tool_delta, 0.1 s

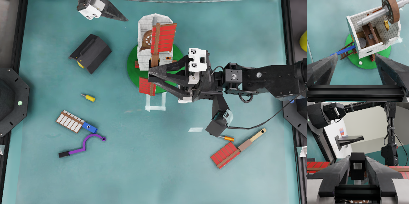R -8 536 174, -100 -7 4, 8 -97 21, 22. L -68 562 353, 66 71 -25, -36 1 -93, 60. Camera 786, -2 98 22, 100 2 0

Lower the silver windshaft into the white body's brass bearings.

R497479499500500500478 L500500500500500500501
